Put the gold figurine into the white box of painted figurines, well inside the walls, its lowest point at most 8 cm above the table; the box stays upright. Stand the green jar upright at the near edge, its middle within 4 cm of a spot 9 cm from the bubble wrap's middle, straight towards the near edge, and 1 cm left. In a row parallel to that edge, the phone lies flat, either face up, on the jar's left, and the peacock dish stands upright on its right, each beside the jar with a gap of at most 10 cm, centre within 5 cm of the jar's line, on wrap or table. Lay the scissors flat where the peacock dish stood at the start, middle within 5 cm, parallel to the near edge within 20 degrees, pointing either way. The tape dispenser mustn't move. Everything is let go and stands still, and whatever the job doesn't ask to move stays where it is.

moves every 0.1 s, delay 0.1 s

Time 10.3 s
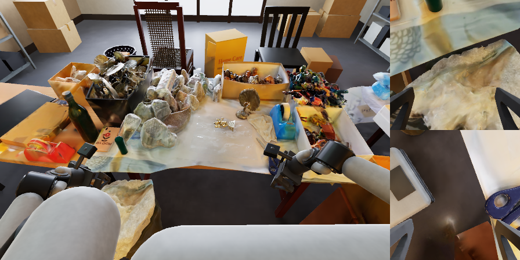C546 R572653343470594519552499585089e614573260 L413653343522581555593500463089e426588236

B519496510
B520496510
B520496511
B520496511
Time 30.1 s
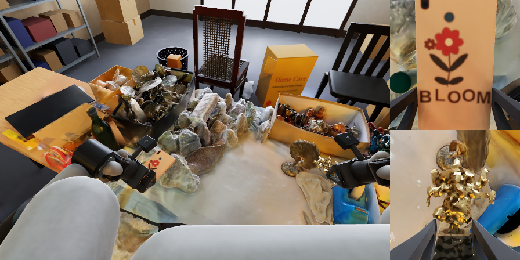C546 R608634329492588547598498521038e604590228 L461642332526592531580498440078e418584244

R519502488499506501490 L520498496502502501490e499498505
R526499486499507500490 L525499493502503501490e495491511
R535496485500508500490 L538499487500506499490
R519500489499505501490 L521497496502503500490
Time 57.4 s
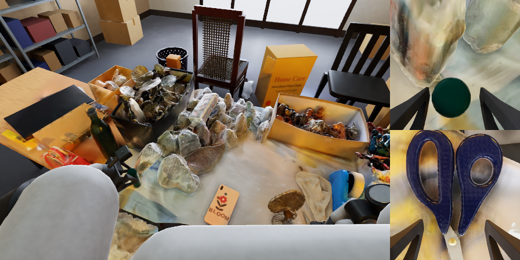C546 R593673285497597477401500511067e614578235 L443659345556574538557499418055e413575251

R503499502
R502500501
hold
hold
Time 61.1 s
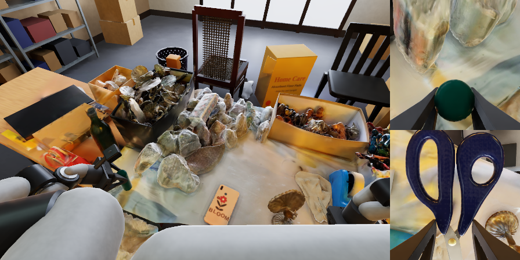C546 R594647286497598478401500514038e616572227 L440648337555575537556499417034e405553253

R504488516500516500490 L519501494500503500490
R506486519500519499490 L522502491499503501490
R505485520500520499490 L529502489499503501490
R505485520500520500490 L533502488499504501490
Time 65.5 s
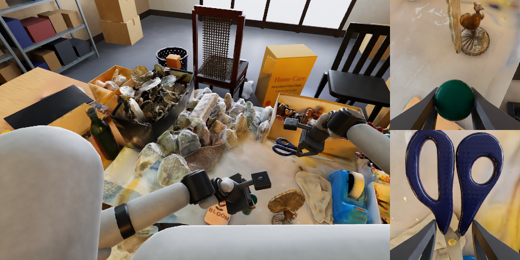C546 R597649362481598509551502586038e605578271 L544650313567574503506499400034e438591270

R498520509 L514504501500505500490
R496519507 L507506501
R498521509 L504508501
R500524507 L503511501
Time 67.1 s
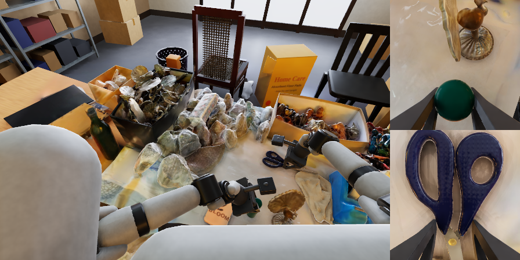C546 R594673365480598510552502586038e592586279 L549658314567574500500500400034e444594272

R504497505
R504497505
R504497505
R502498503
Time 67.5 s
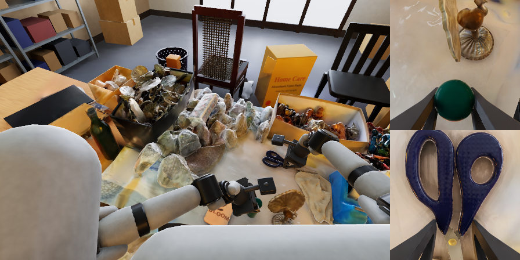C546 R594673366481598510552502585038e592585280 L549658314567574500500500400034e445594272

hold
hold
hold
R501500500500500500516 L500500500500500500524
R500500500500500500516 L500500500500500500524
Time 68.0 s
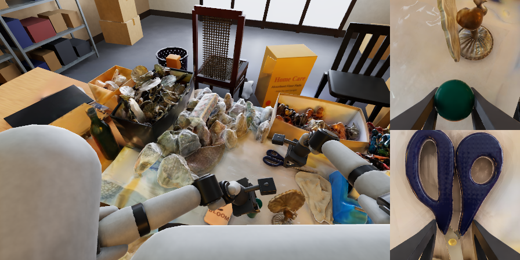C546 R595672367481598511552500585038e592585280 L549658313567574499499499400034e445594272

R500500500500500500515 L500500501500500500523
L499500500500500500505
hold
hold
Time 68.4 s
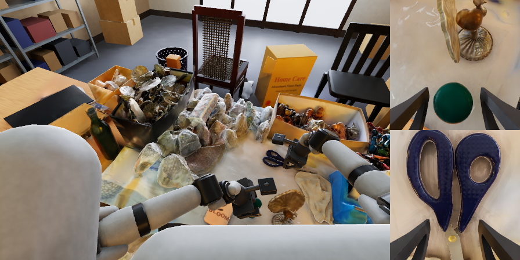C546 R595672367481598511552500585052e592585280 L550658313567574499499499400056e445594272

hold
R500489500 L492491501
R500478500 L484482501
R501464496 L474472499
R506460488 L466469497
R508463477 L466465492
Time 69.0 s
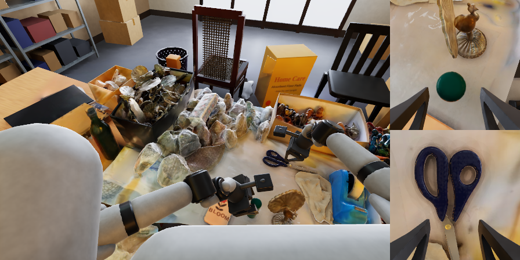C546 R594660369481597514552498585052e597583276 L544650313569573499499500400056e438590271

R510469469497500500500 L468465487
R510477469497501500500 L474471487
R510481474497501499500 L478477491
R504491483 L486489497
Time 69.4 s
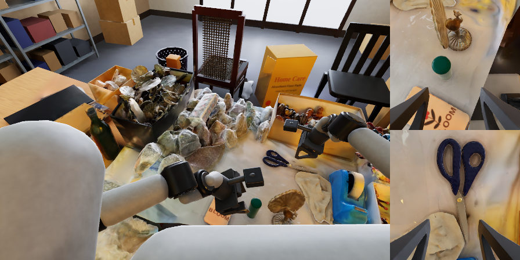C546 R597646361482597514552498585052e607578268 L534636308568573498498499400056e427581269

R501500490 L494496500e495490503
R501504494 L497501502e498493504
R499504495 L498501501
R498503496 L498501500
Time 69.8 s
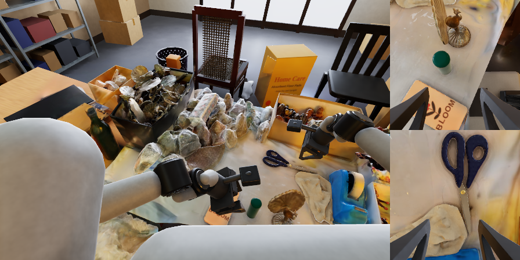C546 R598644358483598513552498586052e609576265 L532634307568574499499499400056e424577269

R499503496
R499502496
R500502497
hold
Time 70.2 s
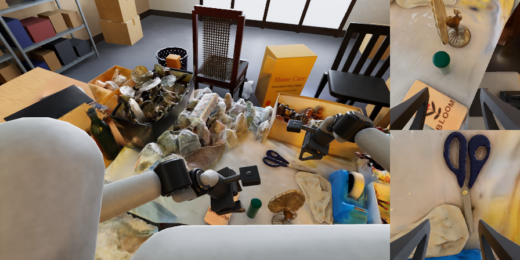C546 R597645358482598512552499585052e609576265 L532634307568574499499499400056e424577269

hold
hold
hold
hold
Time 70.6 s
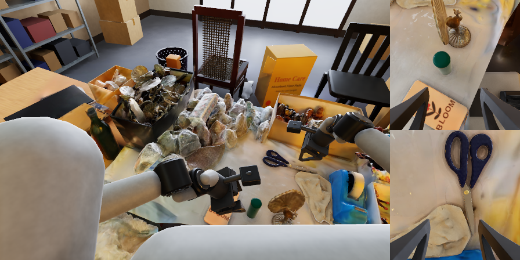C546 R597645357482598512552499585052e609576265 L532634307568574499499500400056e424577269

hold
hold
hold
hold
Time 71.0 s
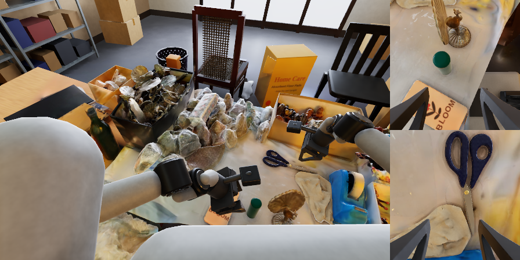C546 R597645357482598512552499585052e609576265 L532634307568574499499499400056e424577269

hold
hold
hold
hold
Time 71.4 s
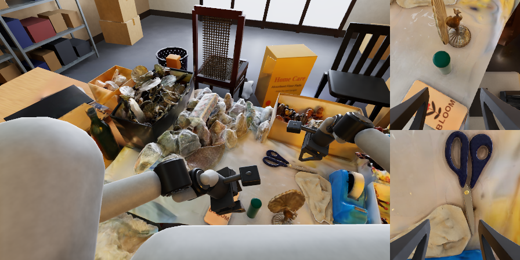C546 R597645357482598512552499585052e609576265 L532634307568574499499499400056e424577269

done
